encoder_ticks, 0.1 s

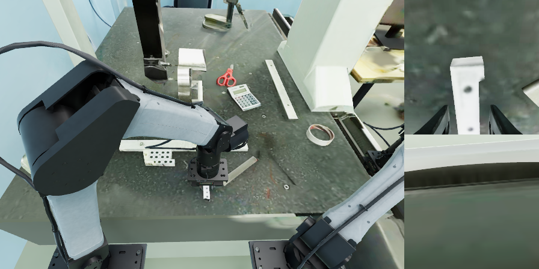R joints -55 134 91 -48 0 38, 239 -575 -53, -1 2 -100, -100 6 1, 45. L joints -54 107 65 -49 0 -53, 188 -25 16, -1 0 -100, -1 -100 0, 34. Camera -84 5 559, 65 -3 -76, -3 -100 2
1420,3576,3084,1504,2046,2478,45,1438,3264,2787,1494,2052,1449,34

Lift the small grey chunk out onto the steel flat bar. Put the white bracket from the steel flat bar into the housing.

1419,3575,3088,1504,2046,2473,45,1441,3265,2787,1494,2052,1448,35
